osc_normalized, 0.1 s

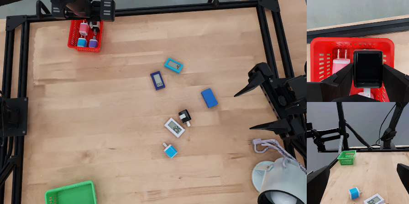R -58 -226 220, -25 97 2, 96 25 -8, 80. L 319 178 76, 28 -3 -96, -14 -99 -1, 31. Camera -129 1 722, 21 -2 -98, -8 -100 0

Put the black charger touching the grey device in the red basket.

[0.000, 0.000, 0.000, 0.000, 0.000, 0.000, -1.00, -0.001, 0.000, -0.020, 0.000, 0.000, 0.000, 1.00]
